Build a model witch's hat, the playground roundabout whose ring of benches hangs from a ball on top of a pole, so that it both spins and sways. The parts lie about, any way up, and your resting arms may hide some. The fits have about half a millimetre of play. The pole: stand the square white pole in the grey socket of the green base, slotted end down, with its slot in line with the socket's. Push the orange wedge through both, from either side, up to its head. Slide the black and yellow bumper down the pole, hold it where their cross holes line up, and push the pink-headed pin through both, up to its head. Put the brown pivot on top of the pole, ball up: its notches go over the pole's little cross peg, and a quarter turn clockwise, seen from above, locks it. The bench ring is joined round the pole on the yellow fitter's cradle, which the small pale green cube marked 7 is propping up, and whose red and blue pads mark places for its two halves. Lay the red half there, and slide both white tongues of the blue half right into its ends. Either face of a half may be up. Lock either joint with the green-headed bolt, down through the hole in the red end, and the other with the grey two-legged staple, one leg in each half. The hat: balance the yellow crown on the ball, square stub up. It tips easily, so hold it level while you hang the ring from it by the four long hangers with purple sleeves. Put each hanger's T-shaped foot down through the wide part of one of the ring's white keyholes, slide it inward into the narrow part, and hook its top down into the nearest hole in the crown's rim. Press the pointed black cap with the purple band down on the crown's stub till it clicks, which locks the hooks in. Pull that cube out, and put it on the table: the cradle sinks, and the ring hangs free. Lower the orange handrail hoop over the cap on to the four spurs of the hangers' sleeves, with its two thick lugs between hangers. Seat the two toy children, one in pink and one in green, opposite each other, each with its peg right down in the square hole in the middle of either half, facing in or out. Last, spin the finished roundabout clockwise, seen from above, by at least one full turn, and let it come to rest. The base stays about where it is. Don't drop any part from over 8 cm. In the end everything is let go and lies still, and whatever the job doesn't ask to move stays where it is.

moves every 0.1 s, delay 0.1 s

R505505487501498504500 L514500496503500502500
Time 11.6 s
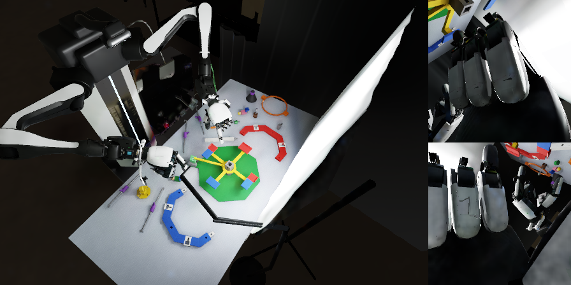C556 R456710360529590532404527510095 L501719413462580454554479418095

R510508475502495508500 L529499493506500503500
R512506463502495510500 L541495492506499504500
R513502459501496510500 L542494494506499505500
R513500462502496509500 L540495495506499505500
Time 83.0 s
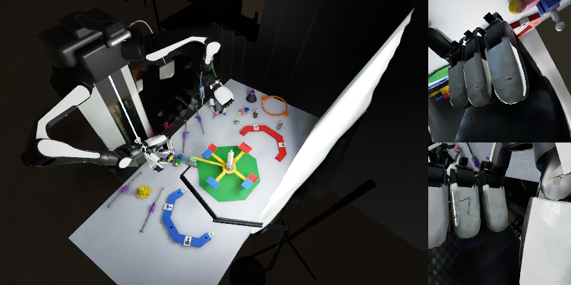C556 R445739393514599510440516421032 L506749471463577448582501443016

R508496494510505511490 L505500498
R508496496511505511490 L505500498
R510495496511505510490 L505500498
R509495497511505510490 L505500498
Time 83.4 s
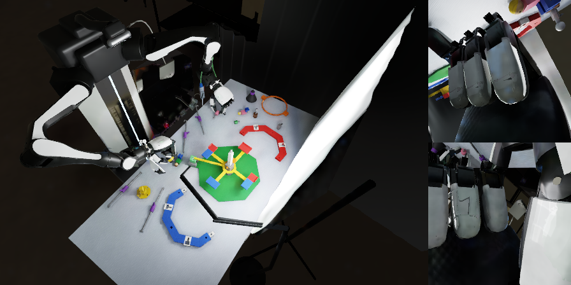C556 R446739393496596527432517429032 L506749471463577448582501443016

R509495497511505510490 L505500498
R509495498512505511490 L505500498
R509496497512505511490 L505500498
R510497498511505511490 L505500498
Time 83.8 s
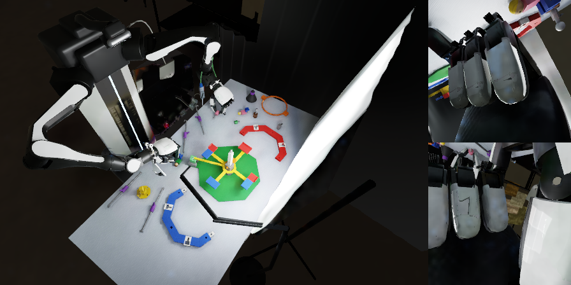C556 R447738392481587545423516438032 L506749471463577448582501443016

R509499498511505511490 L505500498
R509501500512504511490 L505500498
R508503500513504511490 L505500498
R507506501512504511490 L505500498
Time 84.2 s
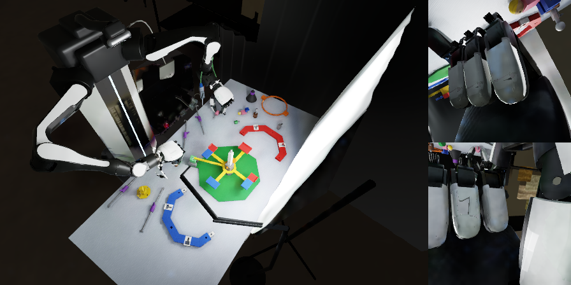C556 R448738392471573562416511447032 L506749471463577448582501443016

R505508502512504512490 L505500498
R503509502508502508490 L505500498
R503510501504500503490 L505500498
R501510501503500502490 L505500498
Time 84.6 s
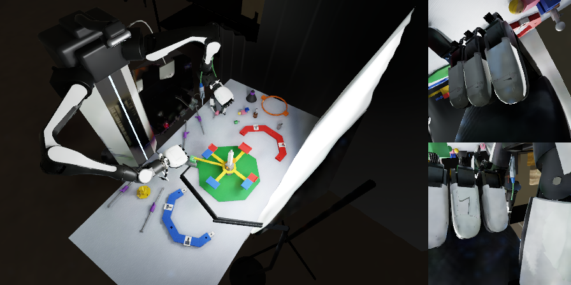C556 R450740393465559572413508452032 L506749471463577448582501443016

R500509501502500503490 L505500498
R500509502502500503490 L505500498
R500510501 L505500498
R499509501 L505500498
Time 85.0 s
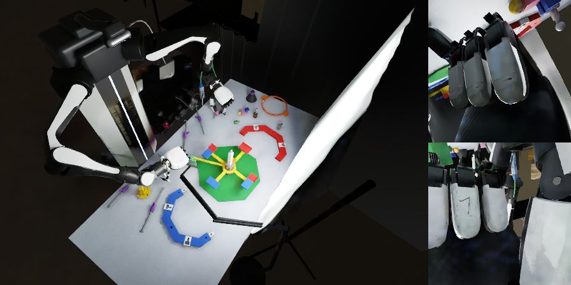C556 R451741393464554576412508453032 L506749471463577448582501443016

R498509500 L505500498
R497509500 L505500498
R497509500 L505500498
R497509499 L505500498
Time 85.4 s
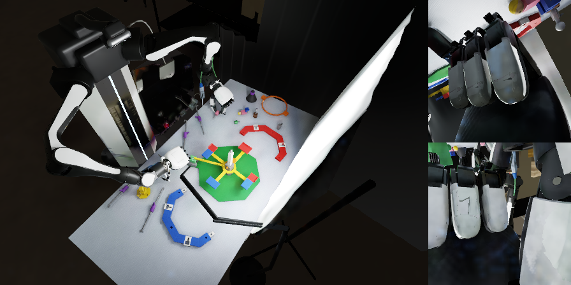C556 R451741394464553577412509453032 L506749471463577448582501443016

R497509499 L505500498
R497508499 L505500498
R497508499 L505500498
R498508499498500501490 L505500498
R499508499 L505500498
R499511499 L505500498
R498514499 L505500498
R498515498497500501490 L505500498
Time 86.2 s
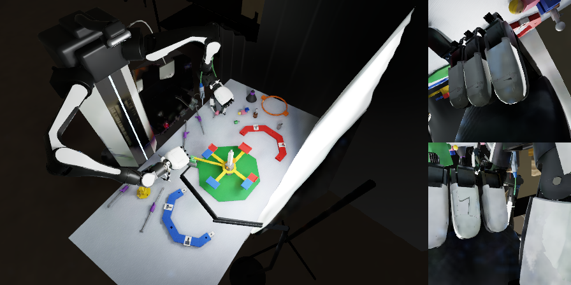C556 R451741394465552578412510453032 L506749471463577448582501443016

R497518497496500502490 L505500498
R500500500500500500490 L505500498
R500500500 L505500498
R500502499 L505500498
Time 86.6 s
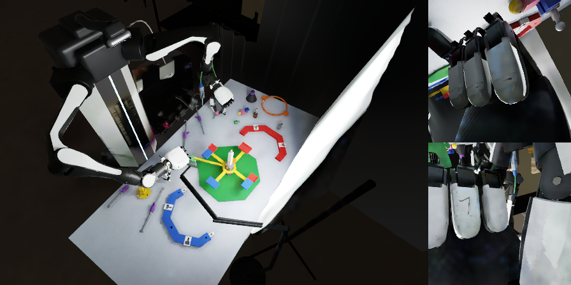C556 R451742395465551578412511453032 L506749471463577448582501443016

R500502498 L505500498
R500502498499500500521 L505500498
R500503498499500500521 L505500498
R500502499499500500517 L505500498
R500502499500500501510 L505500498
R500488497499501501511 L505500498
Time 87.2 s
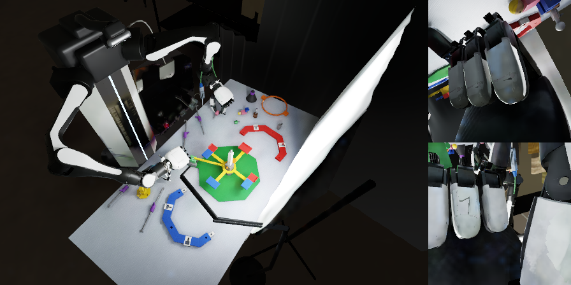C556 R451742395465551578412510453040 L506749471463577448582501443016

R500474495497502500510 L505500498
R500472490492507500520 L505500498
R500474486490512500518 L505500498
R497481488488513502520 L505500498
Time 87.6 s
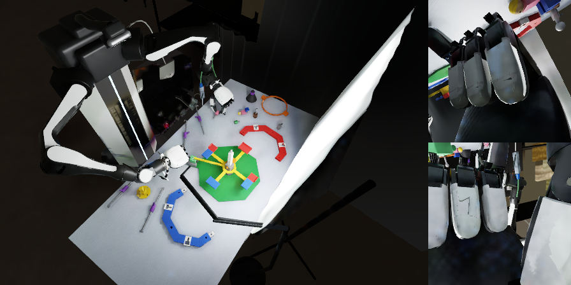C556 R451737392467557575410504458051 L506749471463577448582501443016

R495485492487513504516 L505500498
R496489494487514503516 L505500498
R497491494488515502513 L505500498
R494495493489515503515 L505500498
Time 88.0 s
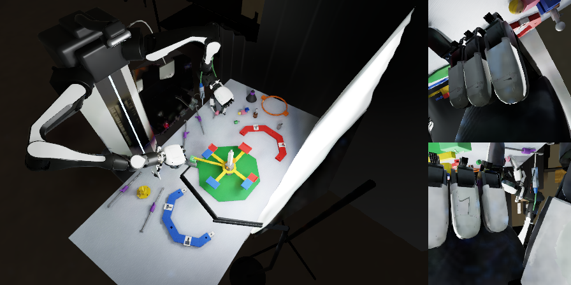C556 R449734388477569568403492475065 L506749471463577448582501443016

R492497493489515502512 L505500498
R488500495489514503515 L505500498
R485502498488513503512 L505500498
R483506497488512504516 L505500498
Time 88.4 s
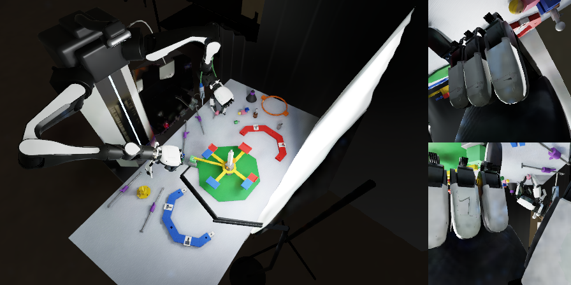C556 R446735384487580558401485498077 L506749471463577448582501443016

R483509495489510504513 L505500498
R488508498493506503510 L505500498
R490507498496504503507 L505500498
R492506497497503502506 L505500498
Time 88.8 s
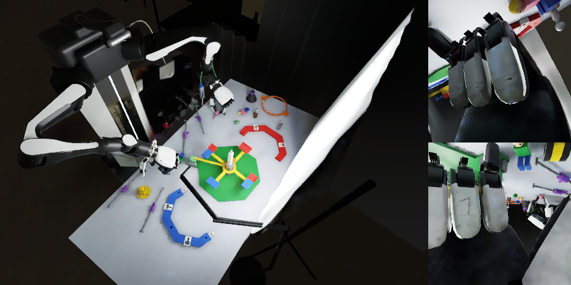C556 R441738380490588547402482513086 L506749471463577448582501443016

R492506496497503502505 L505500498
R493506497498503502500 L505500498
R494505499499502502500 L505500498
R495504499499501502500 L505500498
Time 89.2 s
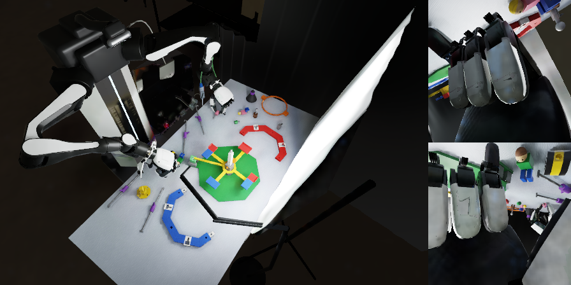C556 R438740377490590542404481518088 L506749471463577448582501443016

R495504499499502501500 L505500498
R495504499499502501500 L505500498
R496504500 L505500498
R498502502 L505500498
